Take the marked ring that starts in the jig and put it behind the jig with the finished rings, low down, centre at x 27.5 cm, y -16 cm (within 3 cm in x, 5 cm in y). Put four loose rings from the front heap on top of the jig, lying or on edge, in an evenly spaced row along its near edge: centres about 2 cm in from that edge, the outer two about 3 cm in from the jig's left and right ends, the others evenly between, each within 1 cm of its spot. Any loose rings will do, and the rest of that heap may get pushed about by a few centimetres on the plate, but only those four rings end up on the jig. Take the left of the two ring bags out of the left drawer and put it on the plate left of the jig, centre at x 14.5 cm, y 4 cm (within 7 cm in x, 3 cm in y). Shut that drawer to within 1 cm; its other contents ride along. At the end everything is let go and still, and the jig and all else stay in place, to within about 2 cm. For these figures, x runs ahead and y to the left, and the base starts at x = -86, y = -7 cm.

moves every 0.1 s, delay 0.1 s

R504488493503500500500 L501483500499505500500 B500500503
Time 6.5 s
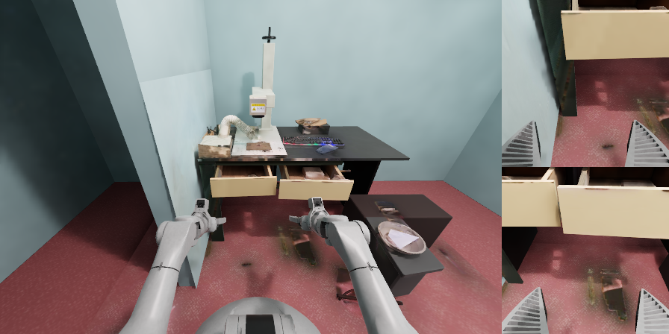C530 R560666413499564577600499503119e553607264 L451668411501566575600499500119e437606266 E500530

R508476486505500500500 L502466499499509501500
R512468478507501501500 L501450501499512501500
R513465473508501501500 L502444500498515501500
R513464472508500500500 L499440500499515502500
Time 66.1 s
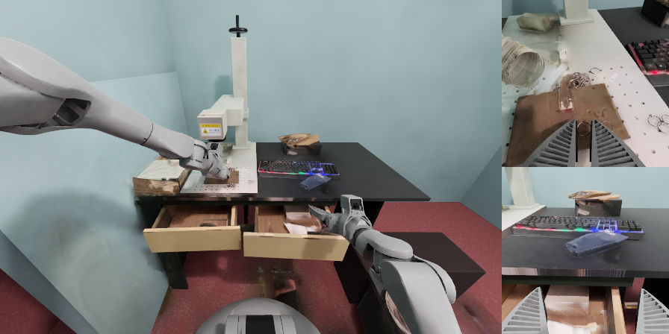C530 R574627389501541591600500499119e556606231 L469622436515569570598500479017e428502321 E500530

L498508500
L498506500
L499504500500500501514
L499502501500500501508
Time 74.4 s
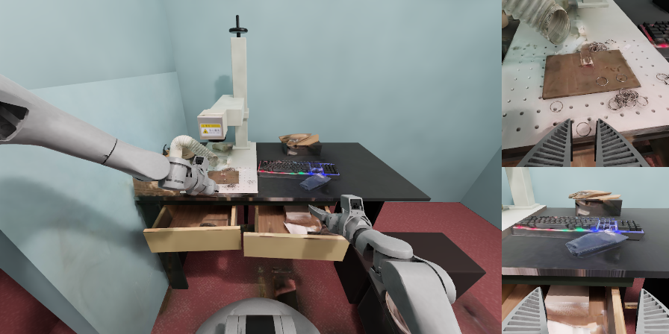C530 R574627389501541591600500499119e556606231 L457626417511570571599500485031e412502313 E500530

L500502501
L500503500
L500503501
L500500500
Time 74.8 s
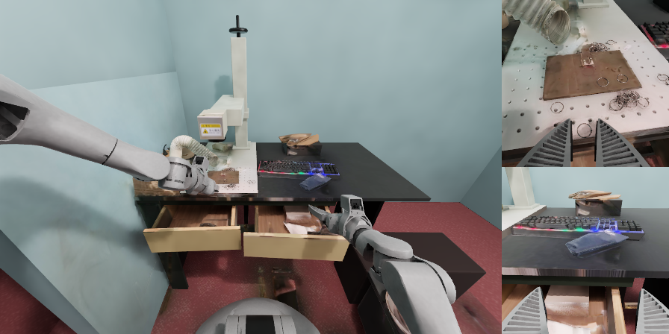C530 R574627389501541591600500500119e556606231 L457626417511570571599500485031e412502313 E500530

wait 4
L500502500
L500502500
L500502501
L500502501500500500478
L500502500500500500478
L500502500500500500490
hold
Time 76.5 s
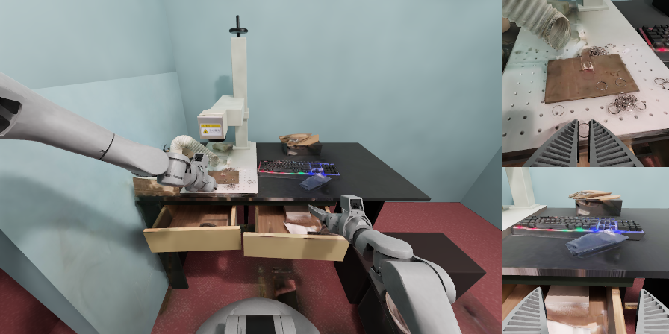C530 R574627389501541591600500499119e556606231 L457621417511570571599500485013e411499312 E500530

hold
hold
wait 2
L500499506
L501496512
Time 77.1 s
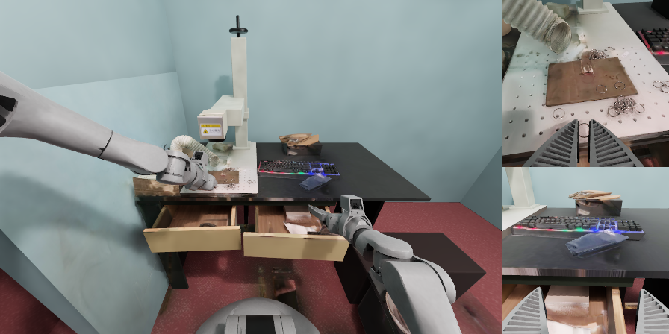C530 R574627389501541591600500499119e556606231 L457621418511570571599500485013e412498312 E500530

L503494515
L503495514
L503496514
L503496513
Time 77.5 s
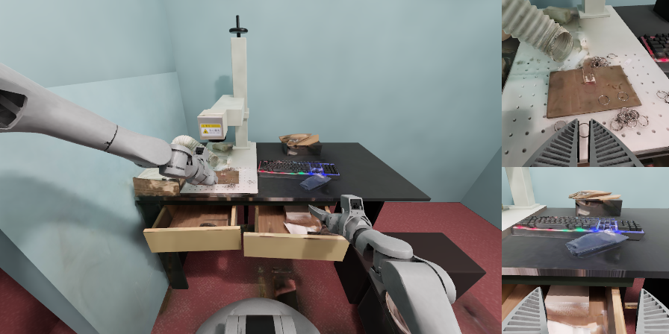C530 R574627389501541591600500499119e556606231 L457619423511570571599500485013e414498313 E500530

L503499513
L504502515
L504504515
L503504514e505509507
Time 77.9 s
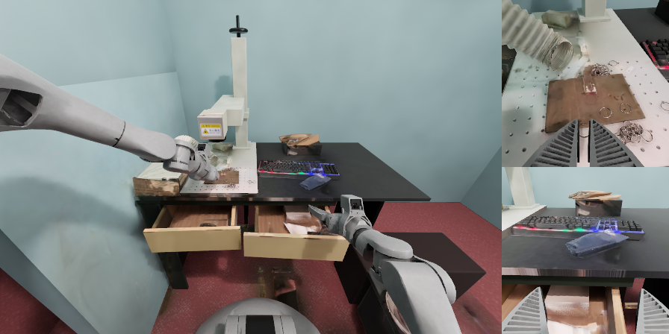C530 R574627389501541591600500499119e556606231 L458618429511570571599500485013e417499315 E500530

L503504514e504510506
L501506512
L502505511
L503503509
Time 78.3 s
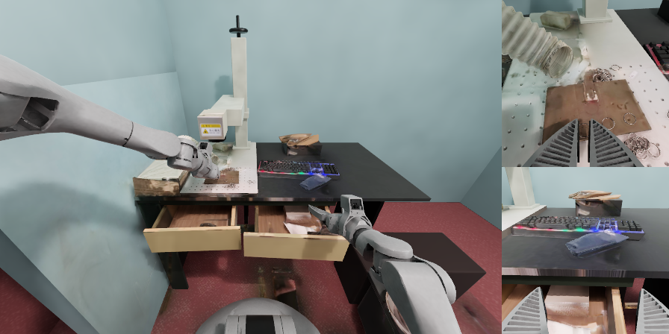C530 R574627389501541591600500499119e556606231 L458619434511570571599500485013e419502317 E500530

L503505506
L503507505
L503508504
L503508504
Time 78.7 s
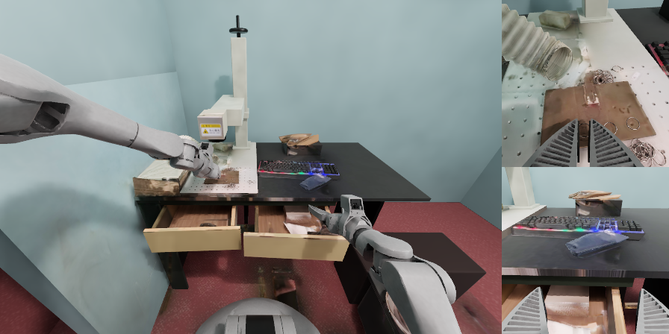C530 R574627389501541591600500499119e556606231 L458621436510570571599500485013e421504318 E500530

L503505504
L503504503500500499508
L502505502
L502505501
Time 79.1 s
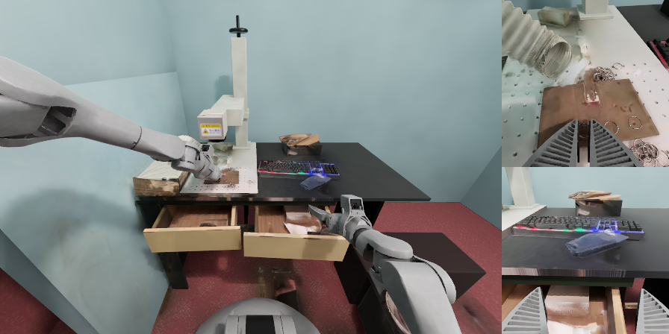C530 R574627389501541591600500499119e556606231 L459624436511570571599500485013e422505319 E500530

L502502501501500500514
L502500502501500500513
L502501501500501500508
L502501501
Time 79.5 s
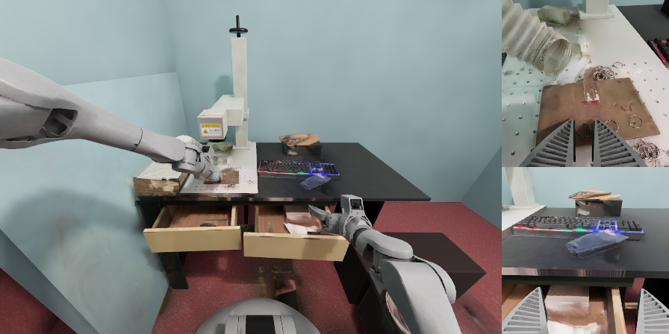C530 R574627389501541591600500499119e556606231 L459624436511570571599500485024e422506319 E500530

hold
hold
L500492499
L500483496
L499486498
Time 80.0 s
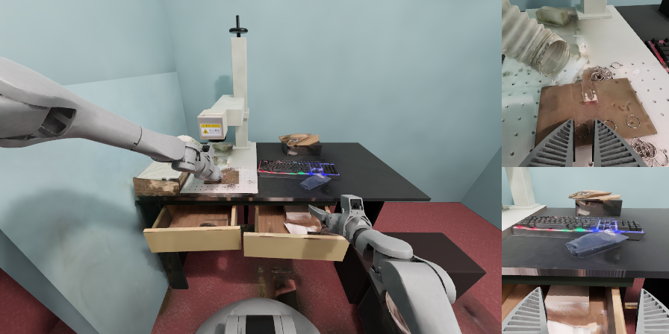C530 R574627389501541591600500499119e556606231 L459621435511570571599500484024e421505319 E500530

L498495500
hold
hold
hold
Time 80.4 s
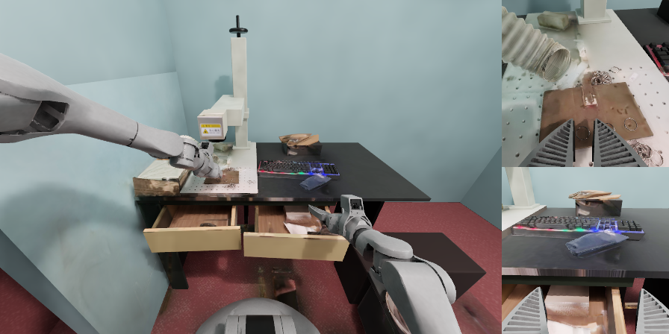C530 R574627389501541591600500499119e556606231 L459620435511570571599500484024e420503317 E500530

hold
L496499495500499500507
L492497491500498500507
L491495492501497500500
L492494495
L493497495501498500500
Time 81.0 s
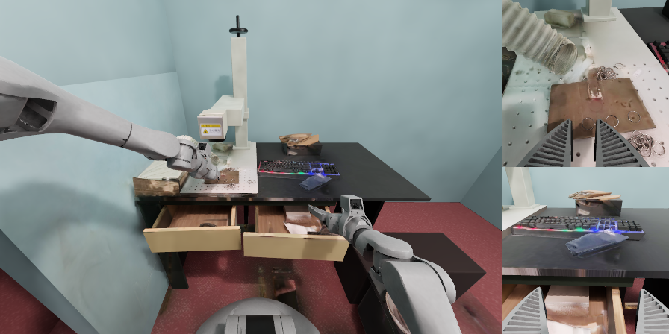C530 R574627389501541591600500499119e556606231 L456619431509570571599500487030e417501316 E500530

L492498495
L493499495500498499500
L494498496
L494499496500498500500
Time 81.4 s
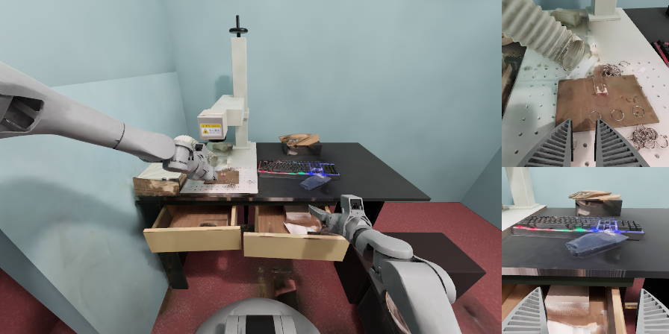C530 R574627389501541591600500499119e556606231 L453619429508570571599500490030e414501314 E500530

L494499496
L496499497501498500500
L496499498
L496499498
